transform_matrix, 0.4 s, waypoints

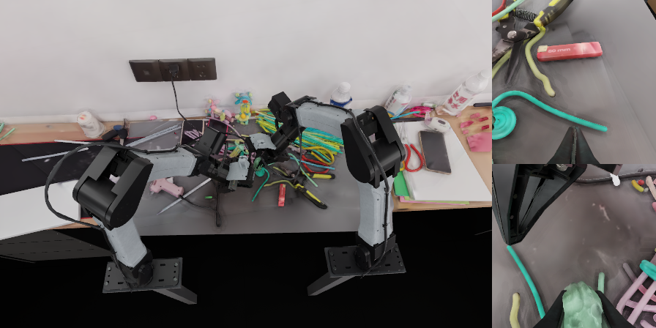R 303 -36 72, -25 60 -76, 94 35 -2, 19. L 234 3 60, -13 -75 -65, -97 24 -8, 0. Camera -146 24 861, 49 -2 -87, -6 -100 -1
right matrix: -0.255 0.935 -0.245 0.303 0.716 0.353 0.602 -0.036 0.649 -0.022 -0.760 0.072; gripper: 0.019
left matrix: -0.222 -0.966 -0.133 0.234 -0.619 0.245 -0.746 0.003 0.754 -0.083 -0.652 0.060; gripper: 0.000

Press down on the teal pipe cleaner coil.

right gripper: 0.014
left matrix: -0.237 -0.964 -0.120 0.235 -0.605 0.243 -0.758 -0.005 0.760 -0.107 -0.641 0.060
